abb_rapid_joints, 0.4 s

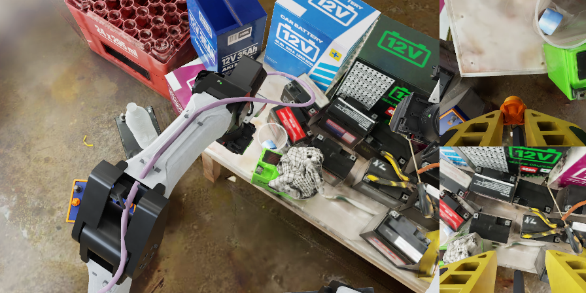R joints -25 84 88 -69 0 0, 301 -351 325, 37 -17 -91, -42 -91 0, 38. L joints -35 121 98 -58 2 4, 359 -45 156, 10 -12 -99, -62 -78 3, 17. Camera 69 0 892, 35 -2 -94, -6 -100 0
T_ROB_R: MoveAbsJ [-25.4,84.4,87.9,-69.5,-0.5,-0.2], vmax, fine, tool0;
T_ROB_R: g_MoveTo 38.2;
T_ROB_L: MoveAbsJ [-34.9,121.1,98.3,-58.5,2.2,3.5], vmax, fine, tool0;
T_ROB_L: g_MoveTo 16.7;

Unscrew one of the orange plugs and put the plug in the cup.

T_ROB_R: g_MoveTo 37.0;
T_ROB_L: MoveAbsJ [-40.0,131.1,114.7,-61.8,0.3,0.5], vmax, fine, tool0;
T_ROB_L: g_MoveTo 9.2;
